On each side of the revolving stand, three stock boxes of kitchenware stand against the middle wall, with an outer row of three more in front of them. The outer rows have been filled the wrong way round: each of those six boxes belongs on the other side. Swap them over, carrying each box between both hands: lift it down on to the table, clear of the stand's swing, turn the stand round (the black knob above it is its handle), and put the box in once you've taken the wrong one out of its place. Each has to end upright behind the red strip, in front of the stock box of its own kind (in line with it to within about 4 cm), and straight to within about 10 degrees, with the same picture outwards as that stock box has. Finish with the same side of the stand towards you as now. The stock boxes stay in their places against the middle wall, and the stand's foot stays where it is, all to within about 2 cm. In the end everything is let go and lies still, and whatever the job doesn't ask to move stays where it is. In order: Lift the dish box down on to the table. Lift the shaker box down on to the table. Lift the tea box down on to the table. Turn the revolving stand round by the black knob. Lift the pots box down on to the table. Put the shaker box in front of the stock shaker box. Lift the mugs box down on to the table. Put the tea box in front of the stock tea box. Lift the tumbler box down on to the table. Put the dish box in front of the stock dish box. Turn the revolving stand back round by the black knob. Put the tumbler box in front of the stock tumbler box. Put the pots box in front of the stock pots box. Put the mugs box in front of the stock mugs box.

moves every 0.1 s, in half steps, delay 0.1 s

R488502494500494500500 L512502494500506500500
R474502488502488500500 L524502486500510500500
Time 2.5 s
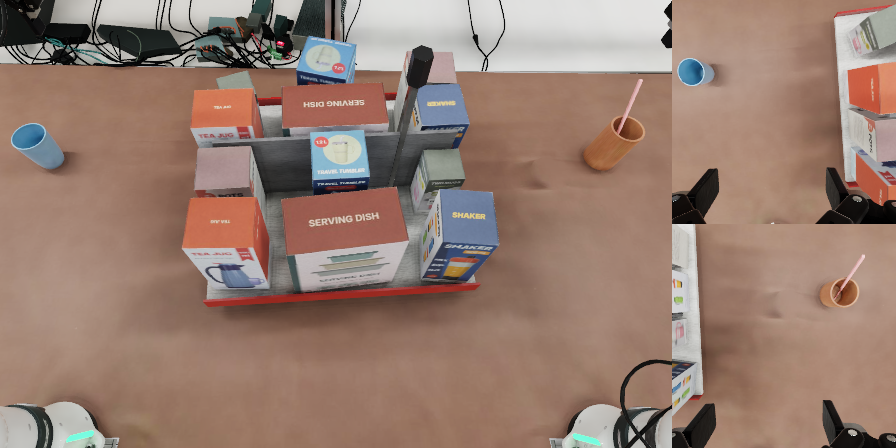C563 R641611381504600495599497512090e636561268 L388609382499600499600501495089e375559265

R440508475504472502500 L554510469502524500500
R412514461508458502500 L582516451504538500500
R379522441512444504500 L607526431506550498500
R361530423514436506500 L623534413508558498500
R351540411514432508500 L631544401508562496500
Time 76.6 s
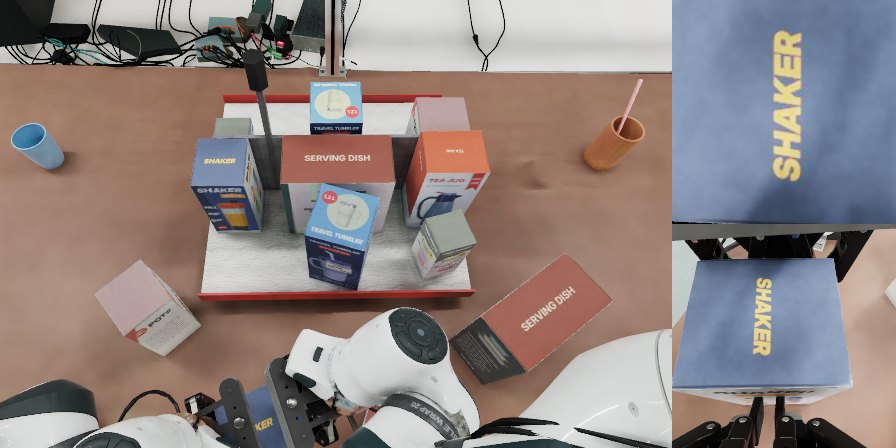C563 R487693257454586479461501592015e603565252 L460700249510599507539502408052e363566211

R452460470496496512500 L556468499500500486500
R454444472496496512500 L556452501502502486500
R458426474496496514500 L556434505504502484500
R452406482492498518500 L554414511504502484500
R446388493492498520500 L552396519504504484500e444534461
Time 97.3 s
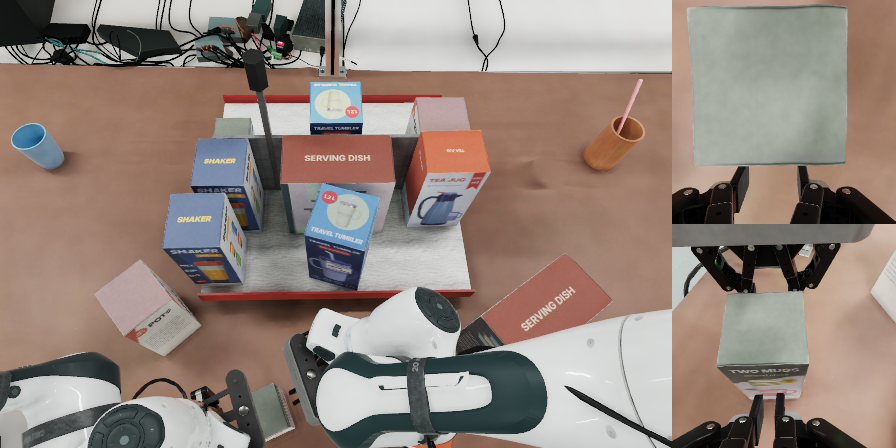C563 R488699264446581477462501593015e599567254 L458709251507600502538499407045e375559231

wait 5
R500486500 L498486500
R502470500 L498470500
R502438500 L498440502
R504408500 L498410502
R518372496500506500500 L508374504504506498500
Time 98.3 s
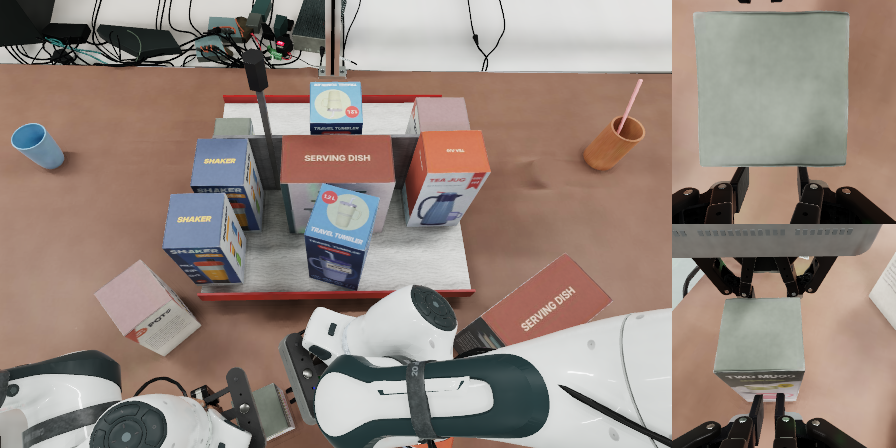C563 R486696265446581478461500592015e602566253 L458706251505600501539499408045e371560229

R534346490500508498500 L514348504504510494500
R578338479500518490500 L542330510506522488500
R586378475500516490500 L532370508506520488500
R620382471502524484500 L550370512506526488500
R652396465504534476500 L578376517506538486500
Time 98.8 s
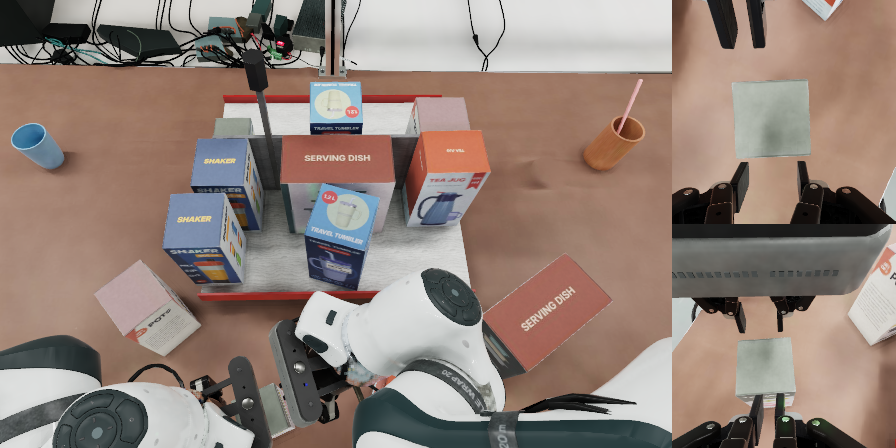C563 R489672264447583483468500595015e619560245 L466683253511599502533498405045e357563221

R634422471504532478500 L564406515506534490500
R660416470506540474500 L588396523506540488500
R686438470506548466514 L608416527504548488488
R710456470506558460514 L636426533502558486488
R724494472506562458530 L658466534500562484476
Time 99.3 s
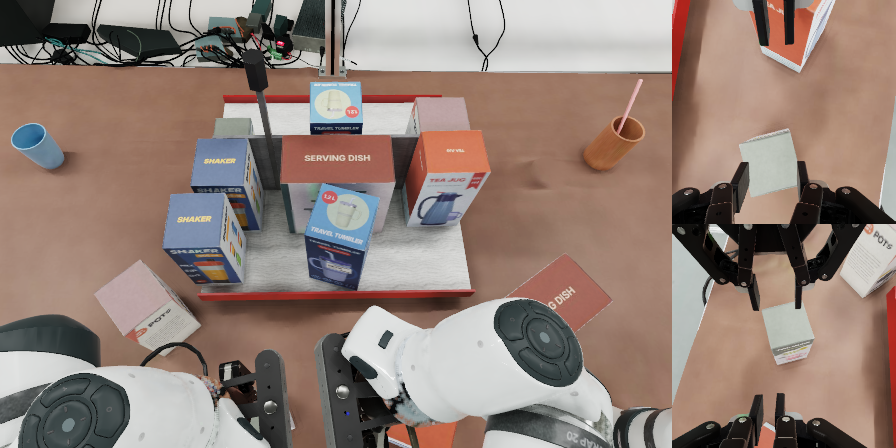C563 R512659256462592493491504599028e643559230 L483664256524597502508500400033e360562224

R728528474506564460518 L672504538498564482487
R714552480504562462523 L666546534496560484482
R698564486504558466510 L656570530494558486493
R656552494504548474507 L626568523494546490494
R620540499502538482500 L602554513494536492500
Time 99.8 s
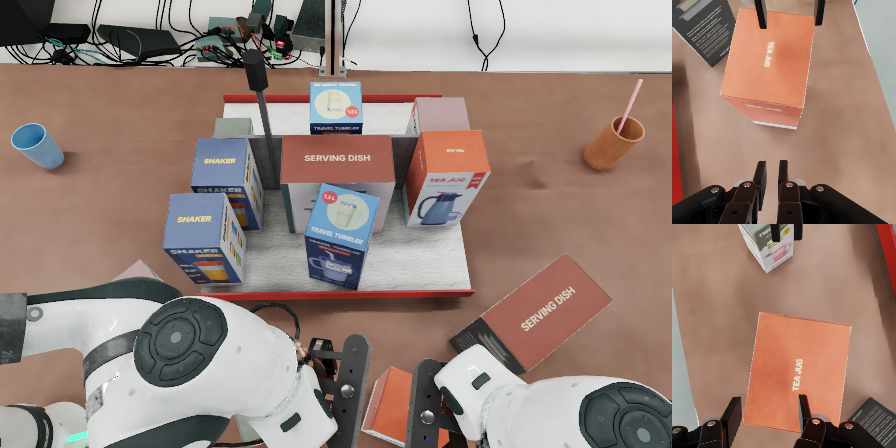C563 R546668249487599501525503597053e662567214 L510669262534593491474501403014e380558240

R576518503502526492500 L566528503496524494500
R546504504502518498500 L538504496498516496500
R528496502500512502500 L518490494500510498500
R520492500500508502500 L508484494500508498500
R520492500500508502500 L502486494500506498500
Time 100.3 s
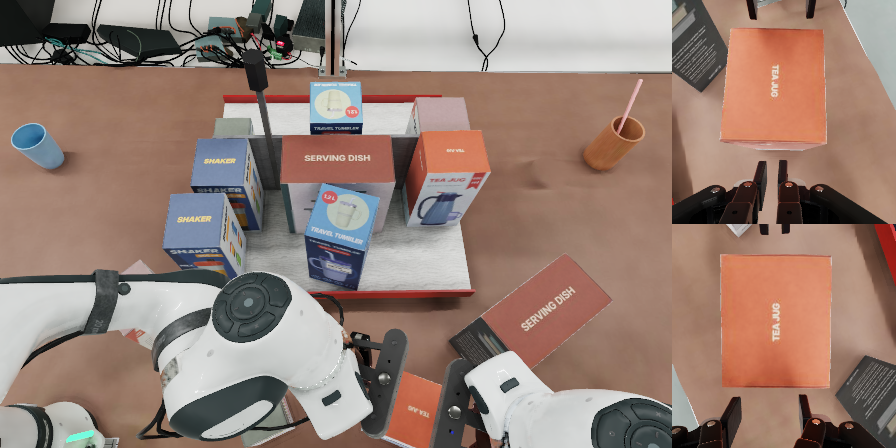C563 R554671250492600502533501594053e667571210 L518674264535593487467499406014e392560250

R518492500500508502500 L500488492500506500500
R516492502500506504500 L498490492
R512492502 L498492492
R506492500 L496492494
R502494498 L496494496
